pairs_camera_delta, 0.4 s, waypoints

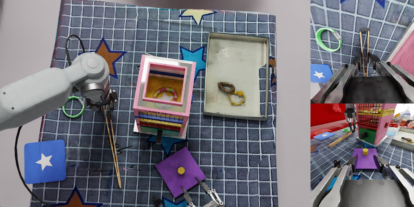R 104 240 1063, -48 -63 61, 85 -50 15, 49. L -155 24 1156, 2 36 93, 98 -21 6, 25. Camera 1155, 0 -27 -96

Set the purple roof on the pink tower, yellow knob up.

R: position x=+0 y=+0 z=+0 rotation rx=+0.1 ry=+0.0 rz=+0.0 grip=+1 | L: position x=-2 y=+6 z=+14 rotation rx=-0.3 ry=+0.0 rz=+0.0 grip=-25
